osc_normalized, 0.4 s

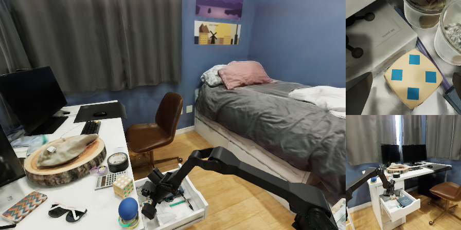R 355 -468 -183, 44 -40 -80, -68 -73 0, 78. Camera 474 79 537, -40 -83 -39, -90 44 -2

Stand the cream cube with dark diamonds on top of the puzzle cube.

[0.016, -0.012, -0.104, 0.000, 0.000, 0.000, -0.81]
